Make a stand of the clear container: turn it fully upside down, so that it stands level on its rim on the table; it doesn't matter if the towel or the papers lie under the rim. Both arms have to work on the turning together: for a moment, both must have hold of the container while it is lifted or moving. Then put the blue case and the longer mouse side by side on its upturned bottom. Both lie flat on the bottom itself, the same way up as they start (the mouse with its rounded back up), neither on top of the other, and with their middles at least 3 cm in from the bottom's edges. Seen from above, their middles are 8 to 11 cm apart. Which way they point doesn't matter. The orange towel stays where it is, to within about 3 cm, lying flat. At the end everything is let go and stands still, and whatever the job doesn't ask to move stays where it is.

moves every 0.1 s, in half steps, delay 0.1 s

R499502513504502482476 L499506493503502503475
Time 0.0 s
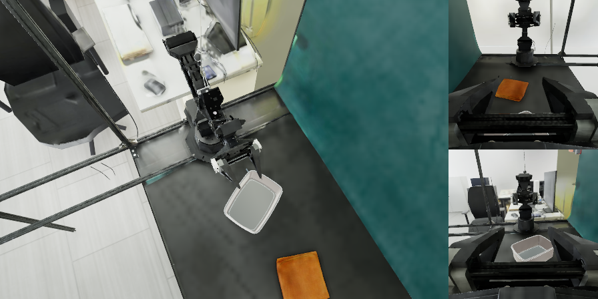C567 R554672226459485590591503542062 L519683304545501411411499455063

R496502522510506465476 L496512485507504510475
R495500544516510441485 L494520475512506517485
R492494556521508426500 L492520465515508520500
R492494567525506417500 L489520462517508521500
R493494572527504413500 L489520462519508522500
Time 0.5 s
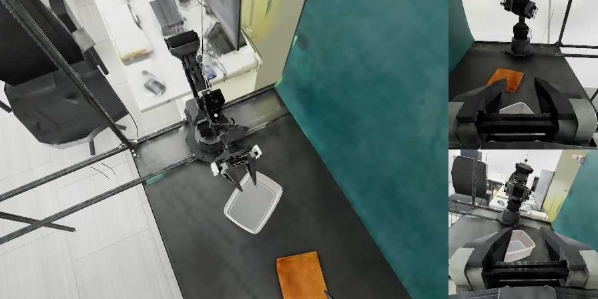C567 R553675233459494591586465537039 L518688300541513410410494458039

R492494575527500411500 L489520462518506524500
R492494580525496412500 L491522463518504524500
R493498583525492412500 L490524465520502524500
R494500585527490413500 L489526466520500523500
R494506590526484415500 L489526466523500522500
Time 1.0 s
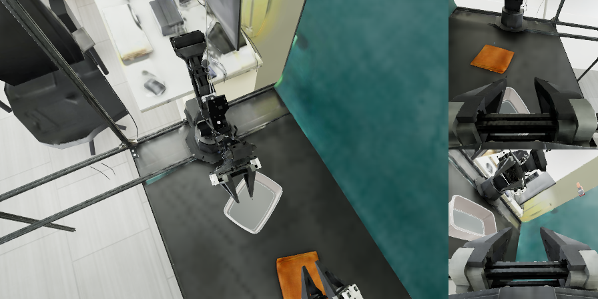C567 R552678250457508590540412527039 L515697293534535413410483459039

R494506594527480418500 L491526467522498519500
R495510597527474418500 L492528470523496517500
R495516597527472418500 L493528472524496515500
R496522599526466419500 L494528475526494514500
R496526599527462422500 L494528475526490514500
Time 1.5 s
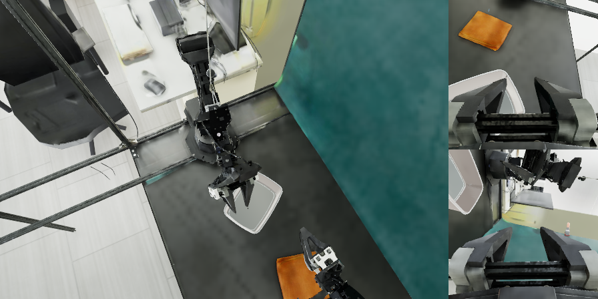C567 R550685271451523584473404510039 L513706288528557423415477452039

R499532598528458425500 L496528476525488513500
R501540599528456425500 L497530477524488511500
R500548597527452427500 L501528478524484509500
R501550595528448429500 L500530480525482507500
R500558592526444433500 L502530481525482503500
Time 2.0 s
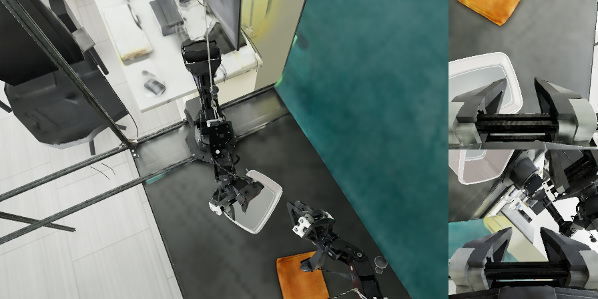C567 R550699293442541570426436477039 L512716284528576441424480438039

R500560590527442436500 L502528481524480500500
R501568584527438436500 L506530483523478497500
R501570580527436437500 L506530483522476495500
R498568567522442446500 L508528486519478493500
R497560556521450455500 L507524485515482491500
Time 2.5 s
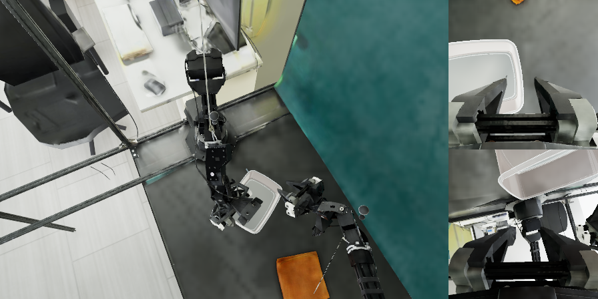C567 R550721311438562549428480434039 L513727282535586464437494423039

R495536540519466469500 L506514487508488493500
R492514527515476481500 L505506489503492493500
R488486517513488491500 L504494491500496496500
R487470509511494496500 L504486491
R489456510512498499500 L502482490
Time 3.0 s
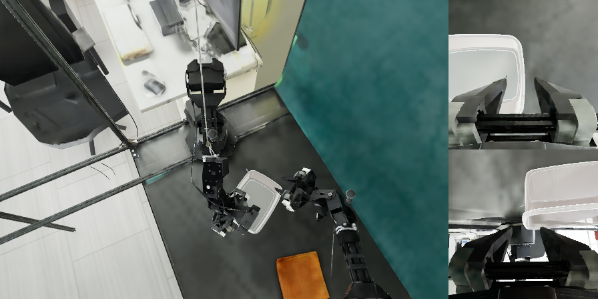C567 R550736316441571539441495419039 L513732282540588474443502418039

R490454508511498501500 L503482493
R491454509511498501500 L503482493
R490456508509498500500 L502482492
R492458507509500500500 L501486494
R494466504507500499500 L501488494
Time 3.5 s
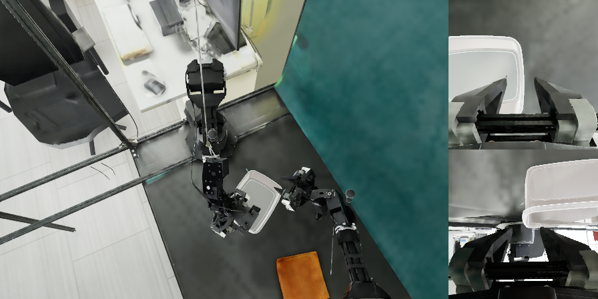C567 R549734317441570539442497418039 L514732281541587474443502418039

R497470503 L499490497
R499480502 L501494498
R504488502
R502494501
hold
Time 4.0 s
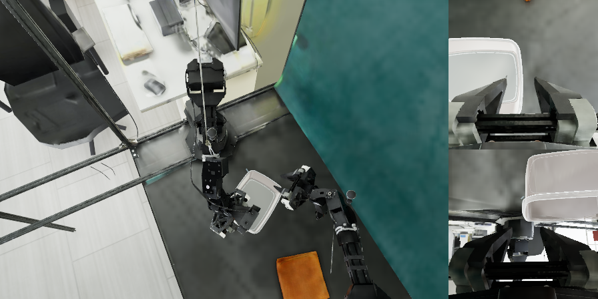C567 R549731317441570541442499418039 L513731281541587473443501418039

hold
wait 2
R491510509500498500500 L498514504500498500500
R481524518500496500500 L498526504500496500500
R471540520 L497542507
R467564515496494500500 L495556511504498500500
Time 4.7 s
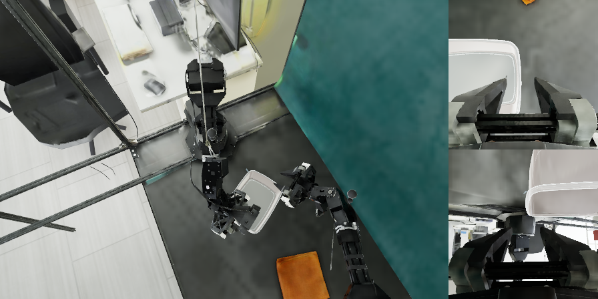C567 R547730320441568543443502418039 L514732280542586471445499416039

R470570513496496500500 L498560508
R476572509496496500500 L503564508507500499500
R483564508 L503556508507502499500
R487558505 L505548509506502501500
R488544501 L504534511
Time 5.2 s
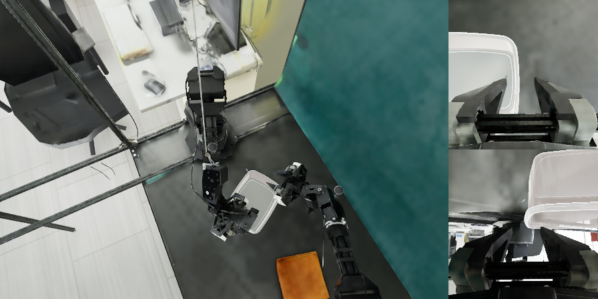C567 R543738322440569541444501417039 L514741279542586471445499416039

R494534499 L503524512
R493530497 L504518515
R495530496 L501518516506498501500
R495522496 L503518517506498501500
R498512499 L501518516506498501500
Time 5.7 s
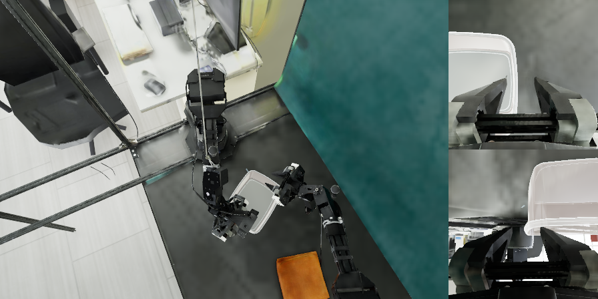C567 R543741322440569540444500417039 L514742279542586472445499417039

R498506499 L503512512
R498504499 L501508507
L501504503
hold
hold
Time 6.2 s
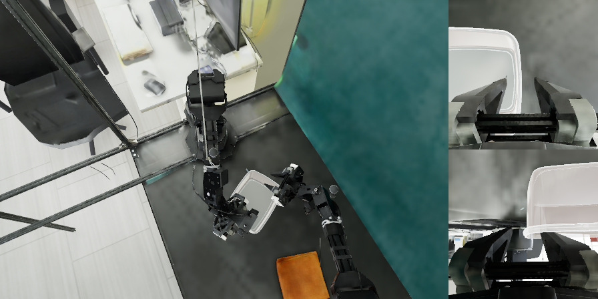C567 R543742322440569540445500417039 L514744280542587473445501416039

R500500500500500500462 L499500502500500500467
R500500500500500500462 L499500502500500500467
R500502500500500500476 L500500500500500500480
R502498501500500500494
R503502499500502500494
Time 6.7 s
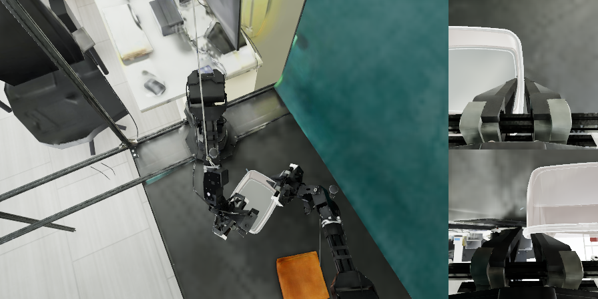C567 R542742322440569540445500417007 L514744281542587474446502416007

R502500501500502500494
R502500501
R503482499 L499482497
R503468499 L499466497
R504450500494504504494 L498436499492504503500
R503434497490504508494 L496412498485506509500
R511440496484508515494 L496402500475508515506
R513450495481512518494 L497406505469510519500
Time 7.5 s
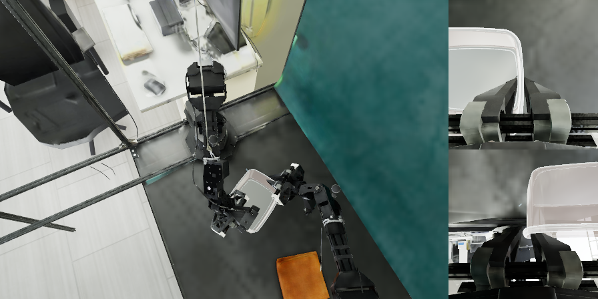C567 R542739322438569537442490419007 L513735281538588470442497418007

R514464493477514520494 L498412510466512522500
R514474493476514520494 L496422514465514524500
R510482492475514521494 L496428514465514524500
R508490488472516522494 L495434515466512526500
R505498485471516524494 L497438516466512526500
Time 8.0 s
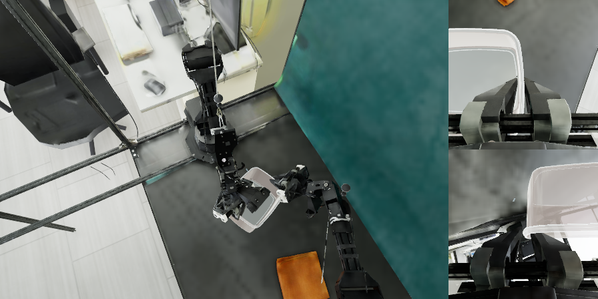C567 R544734319431566531437467430007 L512718284519583447435470430007

R506500483470516526494 L498440519468510527500
R503508479469516525494 L500444520467510529500
R502508477467516524494 L502444521467510529500
R499508478470514522494 L501454516470508526500
R500508480474512519494 L500462513476508524500
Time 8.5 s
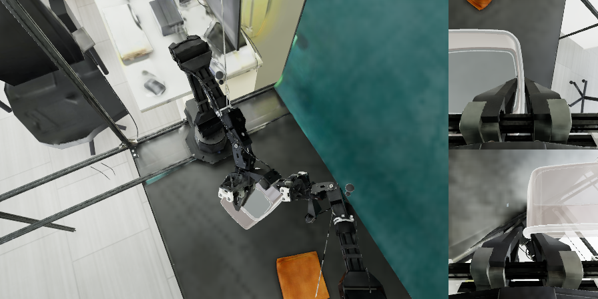C567 R544734316424559526437443447007 L512706289499570428435445447007

R502504486484508510494 L499476506484504515500
R504502491493504506494 L499486502491500509500
R505500494 L497492497496500505500
R504494495 L497494497
R506494496 L498494495
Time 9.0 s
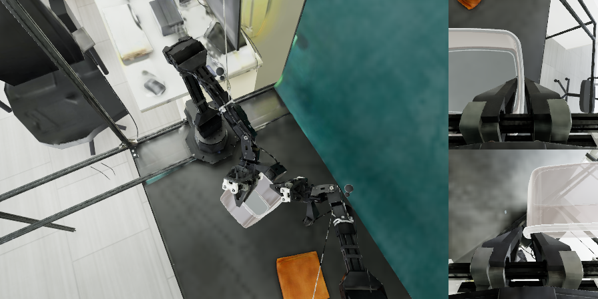C567 R543735314421556524440434455007 L512703291492564423439436453007

R506494496 L498492495
R507494499 L497494497
R506494501 L497496497
R506494501 L499496497
R506496501
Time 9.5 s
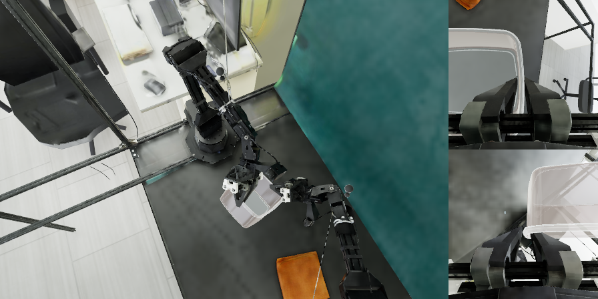C567 R543735314421556524440434455007 L512703290492563423440435453007

R506498501
R505498503
R505498503
R505496503
R505498503
R504498502
R504498502
R504500502
hold
R504500502
R504500502
R504500502
R504500502
R504500502
R504500502
R502500501497502501494 L500496504500500500540
R502500501 L500494509500500500540
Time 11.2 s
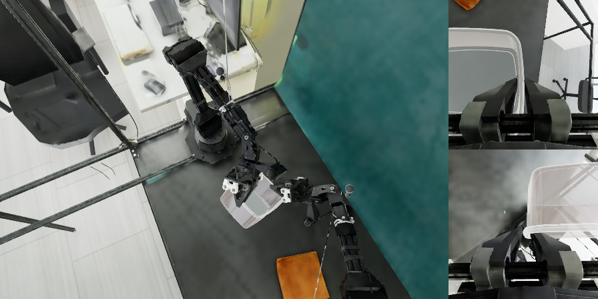C567 R544735314421557524439435455007 L512702290492563422440435454013

R495500496494502504494 L508470541501500498535
R476500489492502507495 L516448571501498498516
R470502484489502510495 L525430599511496485505
R469500481485504513495 L531426611522494471500
R470496480482506516495 L530434602533496458500
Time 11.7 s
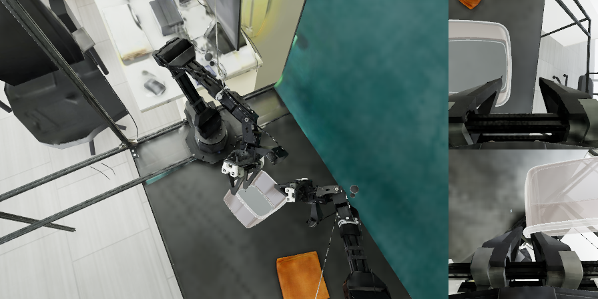C567 R547736313421555525439431461007 L513690304494566425435441453053

R469496477478508519495 L531446591539496449500
R462494467469514525495 L533454581540494446500
R460498457459518532495 L532456579541494444500
R454496451455520536495 L545464589540482450500
R453498448454520538495 L558470604539472454500
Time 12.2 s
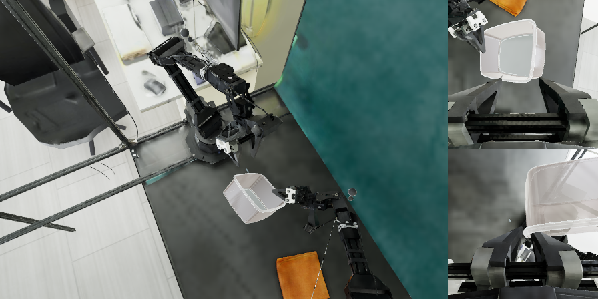C567 R544737308415547524449415485007 L517678322524580446421484441053

R448498445451522539495 L574494611527452470500
R446498445451522539495 L583512613514438484500
R441496447451522539495 L591526614505428494500
R437498445452520537495 L588538615504426500500
R431496444454520538495 L576542616504428500500
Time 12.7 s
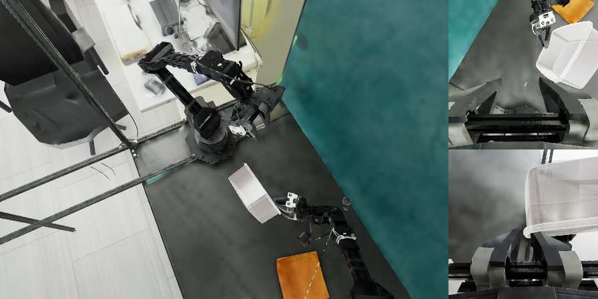C567 R540738299410533528472406520007 L531677342550580467447499415053

R429496443451520539495 L567542619504430500500
R430494446451520539495 L543542627504430502500
R432494447451520539495 L523542636504428502500
R433494449451520539495 L507542642504428502500
R432494451451520539495 L498540644504428502500
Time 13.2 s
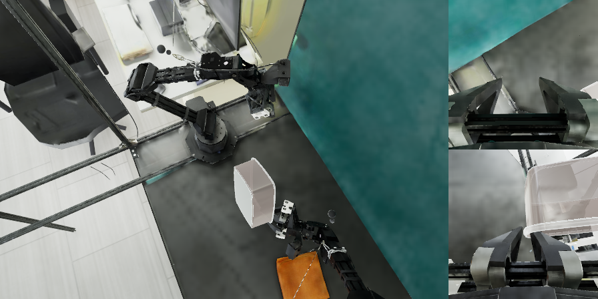C567 R530736290409517538507417555007 L541683369561579499500499400053

R433494454449520538495 L491542643504430502500
R432494456451518539495 L486540641504430502500
R437494460452518537495 L465542634503430503500
R436494462452518537495 L446544627503430503500
R441494466452520537495 L424544622501430503500
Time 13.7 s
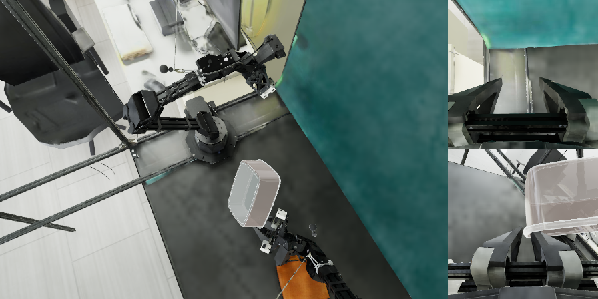C567 R521734284414507550539445574007 L536688397555578530549499413053

R442494469452520537495 L409542617501430503500
R444498474450520537495 L400540613501428503500
R445500477452520537495 L399540610500430504500
R452510480456516533495 L392540596500430504500
R458520481462514529495 L383546583498432504500
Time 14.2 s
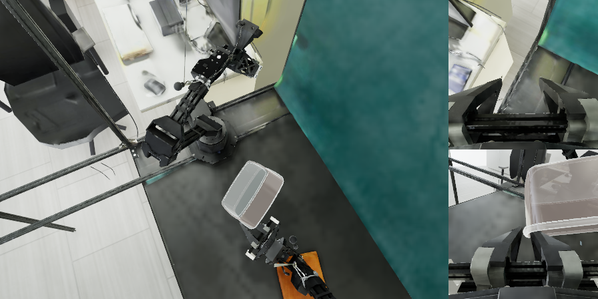C567 R514733283422504562561482577007 L519692418536577553583499444053

R468536483474508519495 L368546558498430504500
R473550483482504511495 L356546542498430504500
R476554480487498505495 L349542527498430504500
R477542478492496503495 L347542522500430504500
R476526480495494502495 L361538515498436504500
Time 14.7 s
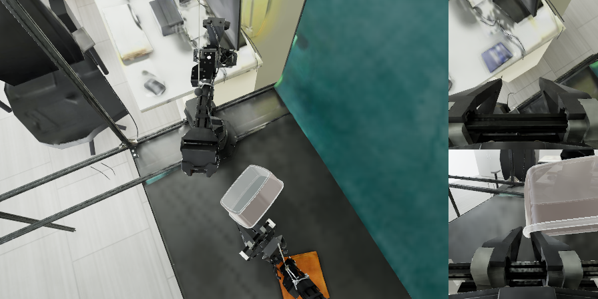C567 R512736283427504568568499573007 L489698429502576565600499497053

R476524480495494502495 L378538512498446504500
R476524480496494500495 L406534508497460503500
R476524480496494500495 L428532504495470502500
R480518482496494500495 L458526501495482502500
R487512490 L474522499495490502500
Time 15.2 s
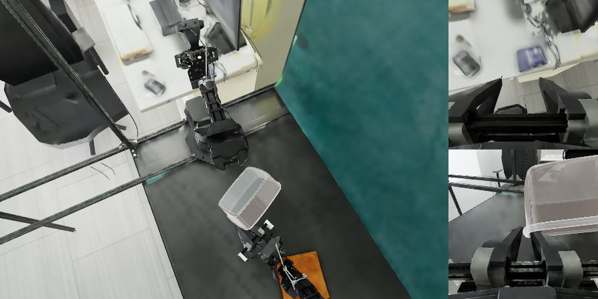C567 R510738282426504567567500574007 L472701432485575564597499524053

R497506497 L484520497495494502500
L486520496495496502500
L485518495497496503500
L485518495497496503500
L488514497
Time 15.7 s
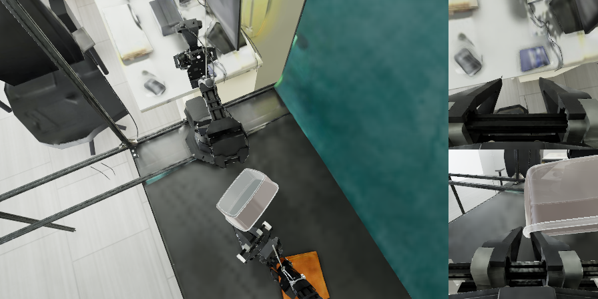C567 R509739281425505566566500575007 L470702432483576563596499526053

L495508497
L498506499
hold
hold
hold
